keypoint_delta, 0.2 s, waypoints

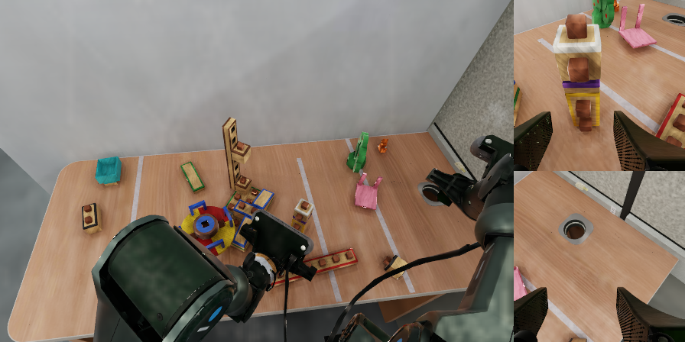R 376 460 264, 36 85 39, 74 1 -68, 56. L 74 598 273, 50 50 71, 82 1 -57, 51. Camera 657, 0 80 60, 100 0 0

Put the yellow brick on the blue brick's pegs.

R500500500496500503503500497 L507508509502500499494501503
